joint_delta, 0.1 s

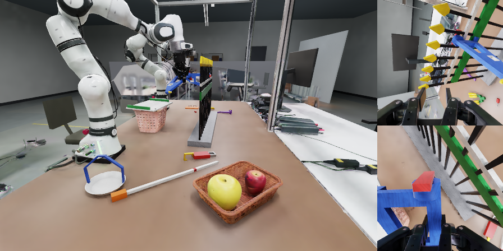R joints 23 -21 18 -132 10 121 -19, 354 -187 371, 11 14 -99, 82 -57 1, 23. L joints 5 -55 -57 -126 13 116 15, 328 188 546, 79 36 -50, -43 -25 -87, 39. Camera 556 -1301 454, -14 94 -32, 99 14 0

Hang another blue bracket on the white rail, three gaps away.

R502505493567535450530477 L447473509451528566535501
